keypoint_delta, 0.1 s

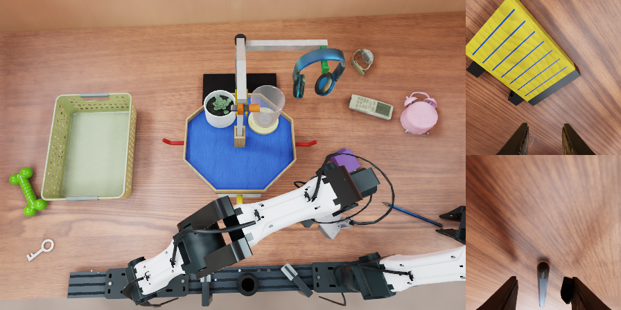R 527 873 100, -43 88 19, -39 1 -92, 37. L 153 821 145, -13 99 11, -66 0 -75, 24. Camera 895, -1 95 32, 100 1 0

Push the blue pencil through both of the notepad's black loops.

R493511504489497497492495505 L500500500500500500500500500
